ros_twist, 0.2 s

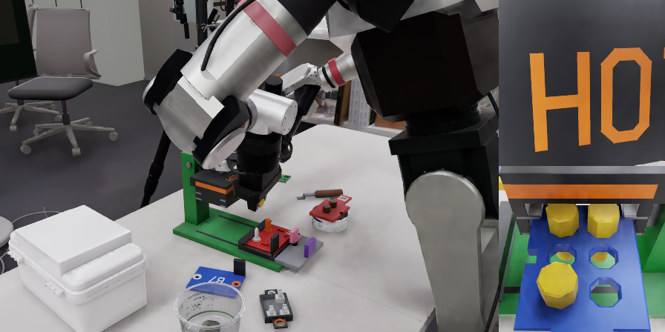R 354 -88 116, -6 81 -58, 100 8 0, 30. L 251 40 111, 20 -24 -95, 8 -96 26, 21. Camera -308 795 590, 56 -73 -39, -79 -61 0

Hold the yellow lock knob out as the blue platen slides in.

right_twist: {linear: {x: -0.001, y: 0.029, z: 0.000}, angular: {x: 0.00, y: 0.00, z: 0.00}}
right_gripper: {position: 0.018}
left_twist: {linear: {x: 0.000, y: 0.000, z: 0.000}, angular: {x: 0.00, y: 0.00, z: 0.00}}
left_gripper: {position: 0.009}
